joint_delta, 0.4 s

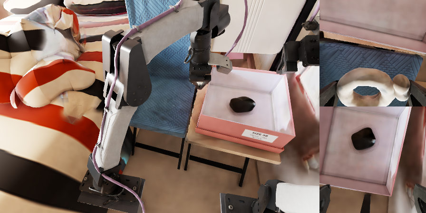R joints -12 75 90 -78 -6 -11, 282 -274 305, 46 0 -89, 1 -100 0, 90. L joints -36 126 129 -84 -1 53, 369 -37 196, 15 -9 -98, -99 -2 -15, 74. Camera -82 -5 559, 63 19 -76, 18 -98 -10

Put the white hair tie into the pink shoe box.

L443537543553510445497
